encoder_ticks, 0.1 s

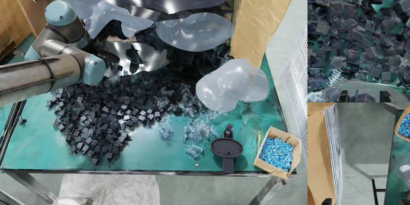R joints 44 -127 111 -96 -71 -41, 372 -542 411, 47 -1 -88, 2 100 0, 88. L joints 62 -59 94 -140 -87 -9, 693 277 78, 26 -8 -96, 31 95 0, 46. Camera -1 -4 842, 56 7 -82, 4 -100 -5
2553,607,3313,961,1238,1585,88,2756,1373,3119,452,1053,1942,46

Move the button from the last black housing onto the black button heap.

2553,607,3313,961,1238,1585,88,2756,1352,3102,490,1053,1942,86
